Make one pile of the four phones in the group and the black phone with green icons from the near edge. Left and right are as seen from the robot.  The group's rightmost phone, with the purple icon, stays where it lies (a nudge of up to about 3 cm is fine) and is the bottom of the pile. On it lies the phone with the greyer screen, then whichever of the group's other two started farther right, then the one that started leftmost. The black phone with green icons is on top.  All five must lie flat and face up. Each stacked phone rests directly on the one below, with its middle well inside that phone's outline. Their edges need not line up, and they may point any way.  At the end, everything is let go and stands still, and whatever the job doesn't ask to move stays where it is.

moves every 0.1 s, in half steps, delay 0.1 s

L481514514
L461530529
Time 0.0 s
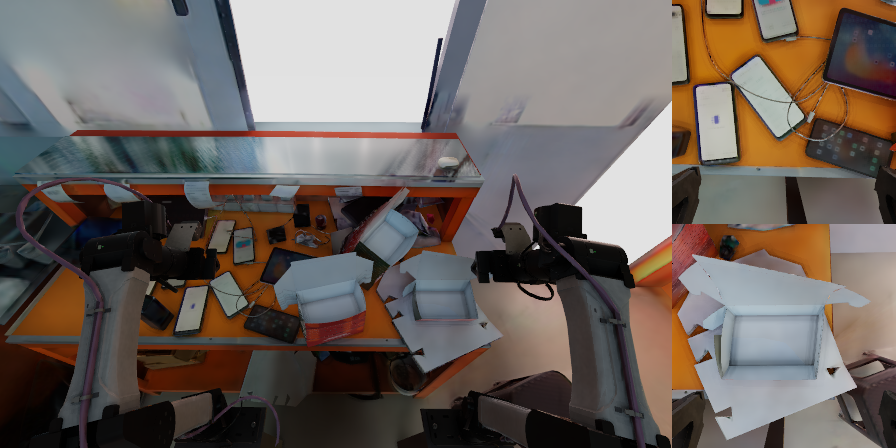C548 R594637335500587550600500499090 L415639338500588548600498502090

L433552550502498500500
L417564567
L408566580508500501500
L406562586512502501500
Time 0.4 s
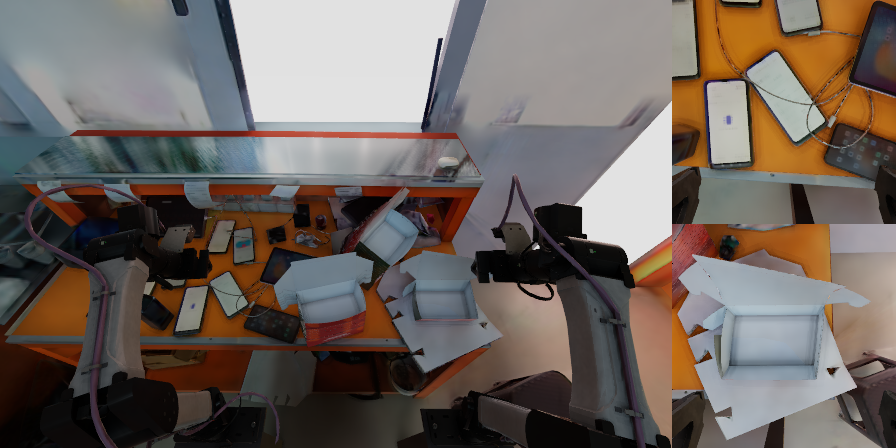C548 R594637335500587550600500499090 L404649343499590544600498507090

L405560590514502503500
L403560589514502503500
L403560589514502503500
L401560587514502503500
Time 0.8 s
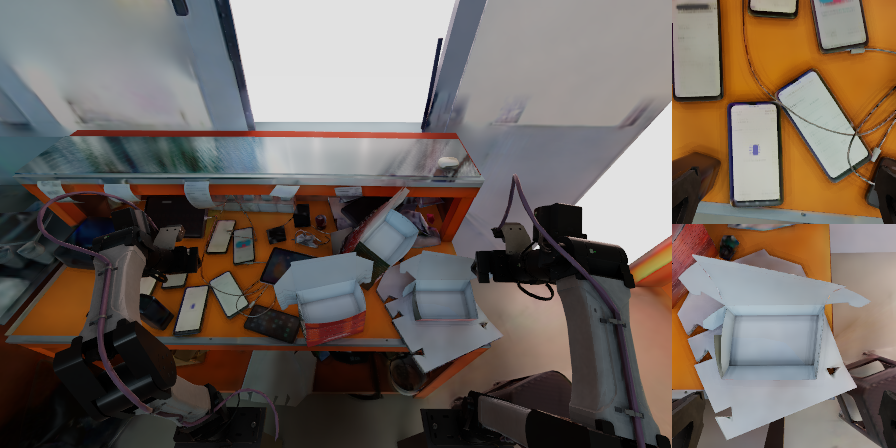C548 R594637335500587550600500499090 L389661354498590544600498510090

L399554589516502505500
L395546593518500506500
L393542594520500506500
L393546592518500506500
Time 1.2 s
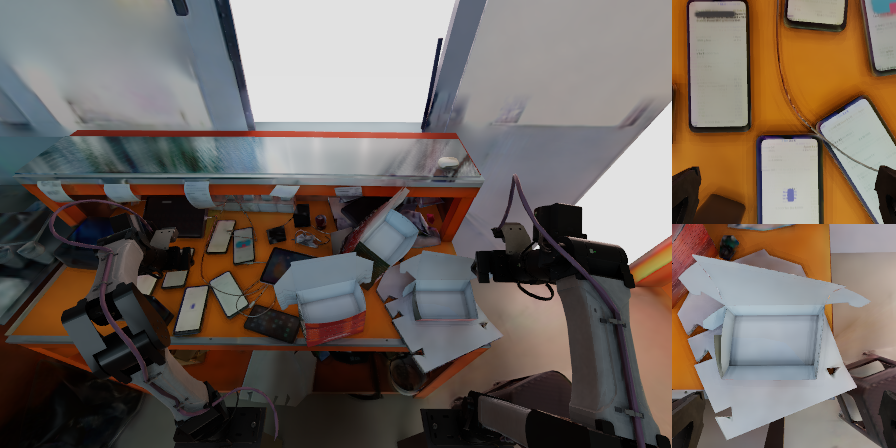C548 R594637335500587550600500499090 L374675365497590544599497512090

L402560583516500505500
L411574576514500505500
L434580558512500503500
L449580547512500503500
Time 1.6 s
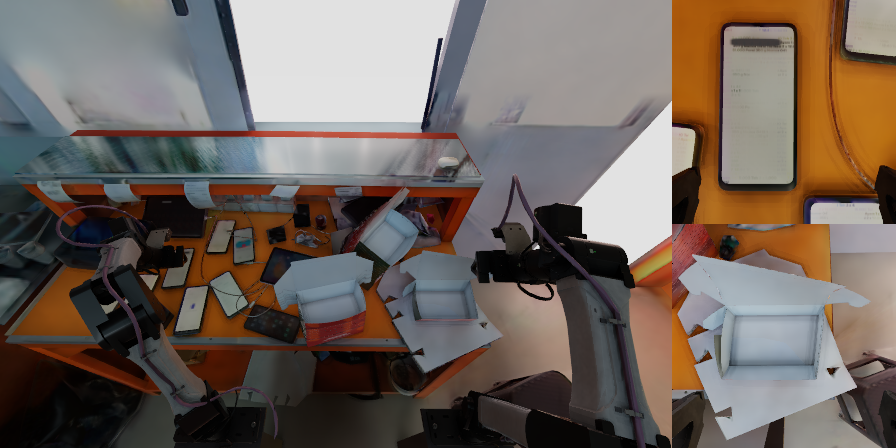C548 R594637335500587550600500499090 L360689376495589546599498514090

L465566535512502503500
L473556528512502503500
L482546518510502503500
L489542511508502501500
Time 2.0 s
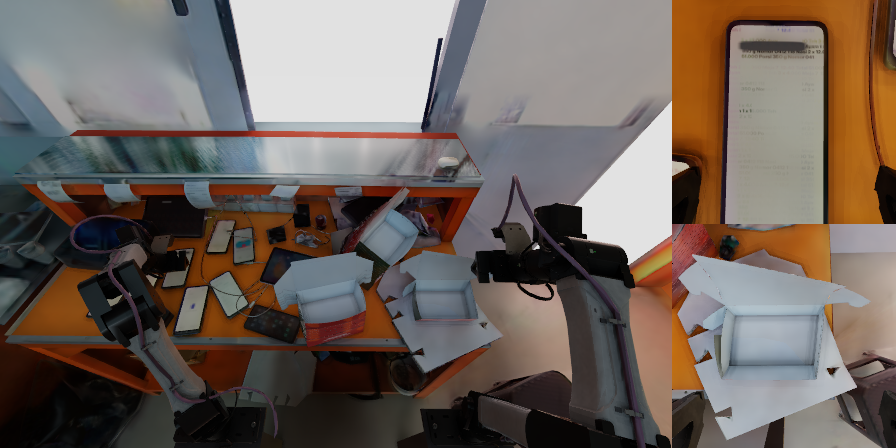C548 R594637335500587550600500499090 L355700380493588548599499515090

L491528507506502501500
L493516507
L493510505
L496510504
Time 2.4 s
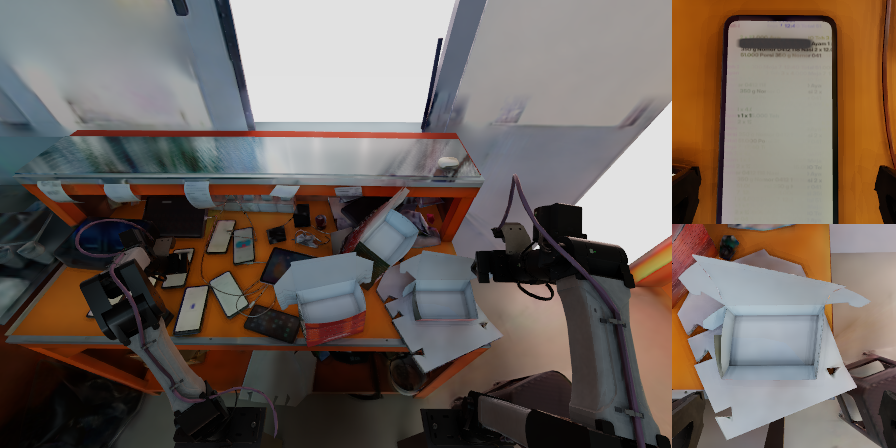C548 R594637335500587550600500499090 L355703381492587549599500515090

L496512502
L498512502
L498512500
L498510500
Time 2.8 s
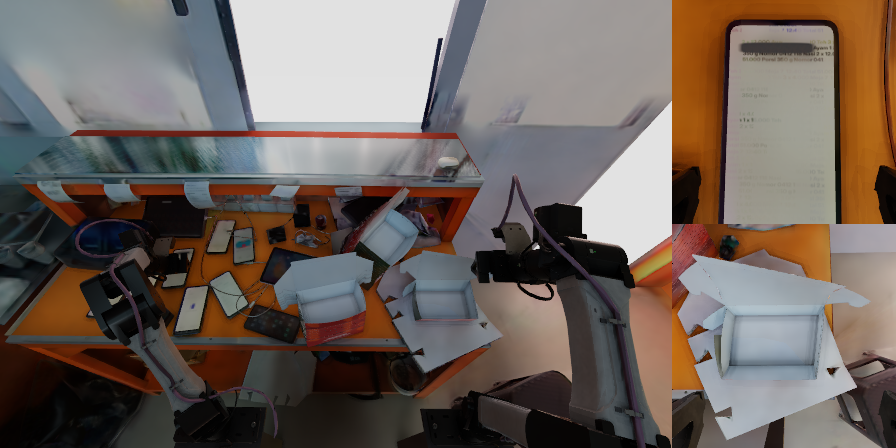C548 R594637335500587550600500499090 L354704381492586550599500514090

L500504500
hold
hold
hold
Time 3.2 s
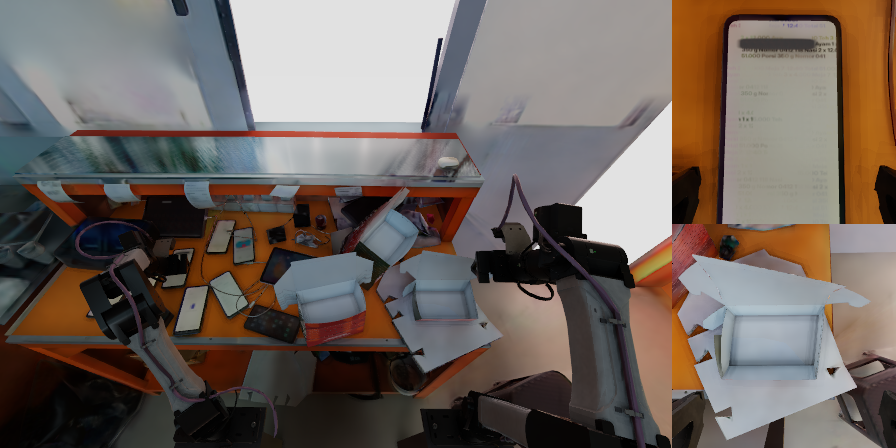C548 R594637335500587550600500499090 L354705381493586550599499514090

L502510498
L502518498
L502522498
L500522500
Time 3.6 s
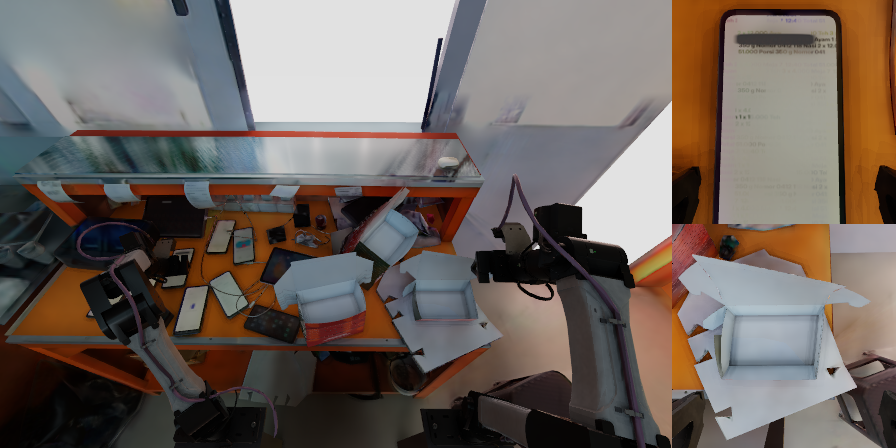C548 R594637335500587550600500499090 L355706381494586550599499514090

L500518502
L500516504
L497514506
L497512506
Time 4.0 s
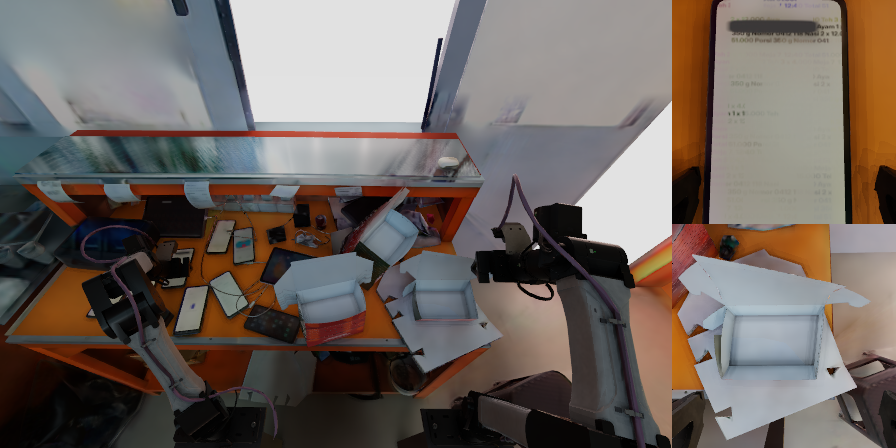C548 R594637335500587550600500499090 L355709381494586550599499514090

L497512506
L498510504
L497504506
L497498506
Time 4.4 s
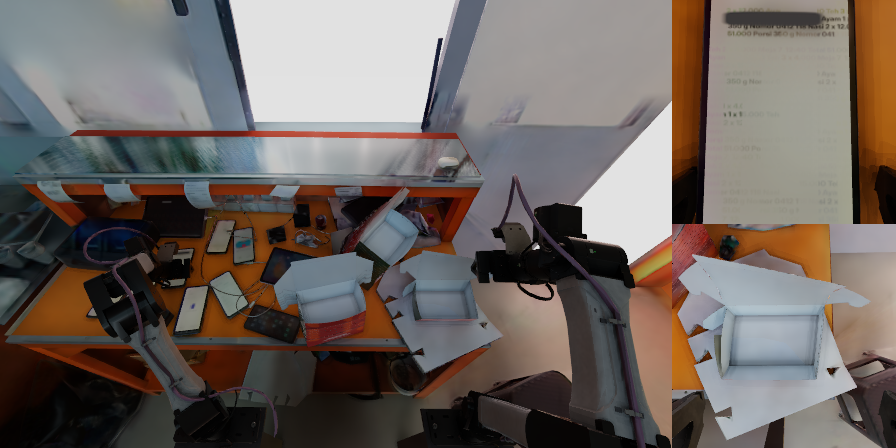C548 R594637335500587550600500499090 L354711381494586550599499514090

L497494506
L497494506
L497494506
L498494504
L497494506
L498494504
L498494504
L498496504
L500496504
hold
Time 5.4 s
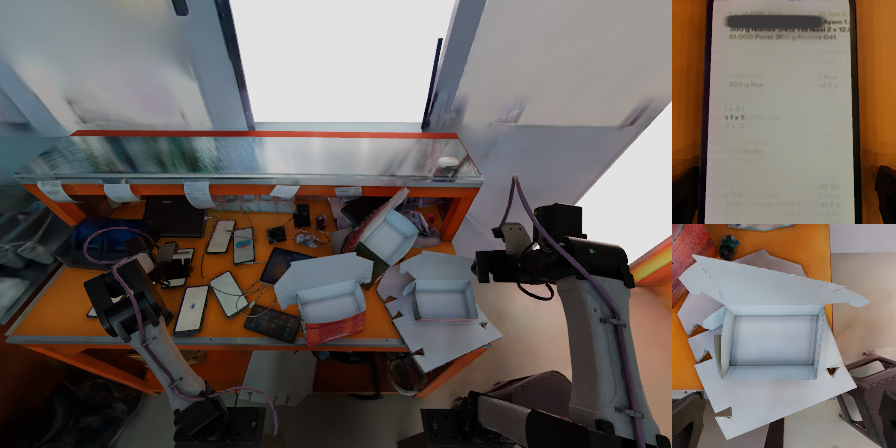C548 R594637336500587550600500499090 L354711381494586550599499514090

hold
hold
L502502500500502498477
L500502498500502498477
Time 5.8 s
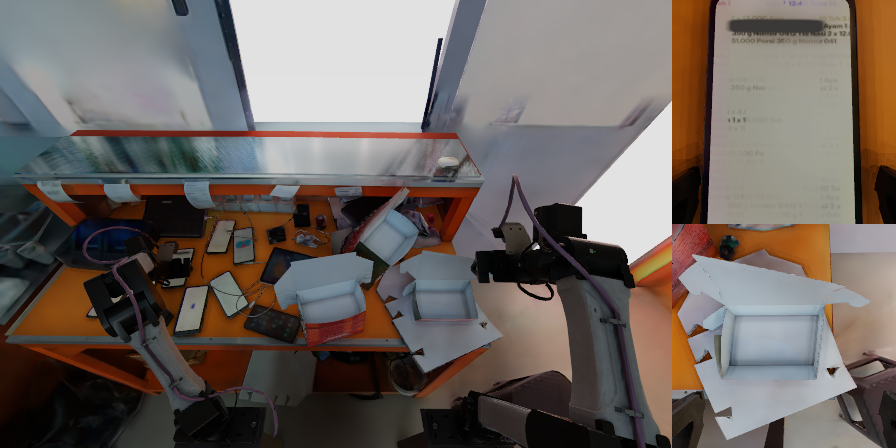C548 R594637336500587550600500499090 L354711381493586551599499514085

L502502500500502500487
L502502498500502498488
L502502498500502498488
L504482500
L508464503
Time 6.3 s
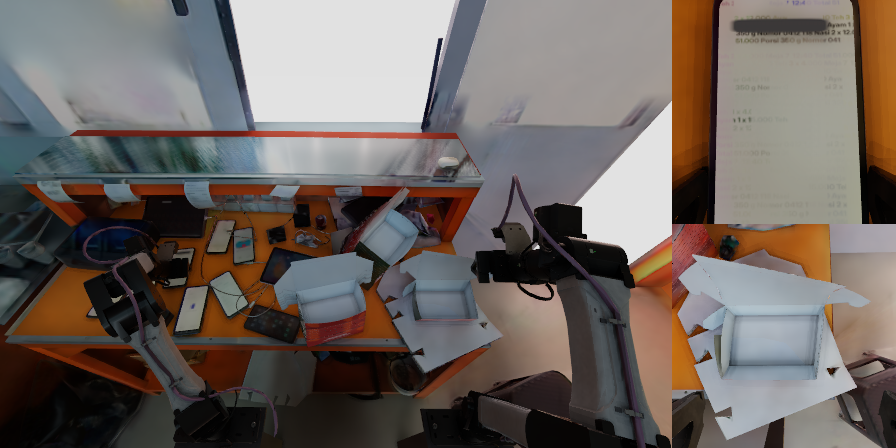C548 R594637336500587550600500499090 L354711381494586551599499514079

L526442498500498500490
L545422494502494500490
L577418475502482502490
L608416464504474504490
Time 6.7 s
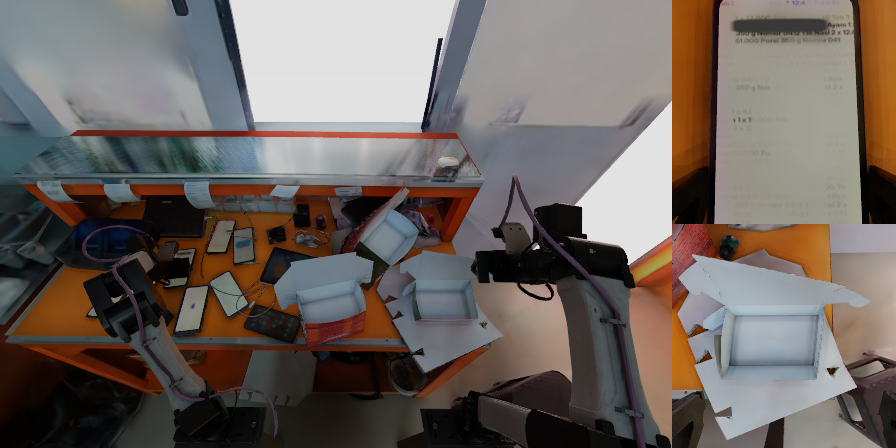C548 R594637336500587550600500499090 L357709380495588548599497515079

L620422459507464507490
L612430464511456509490
L594438459515448511490
L583442452515444511490
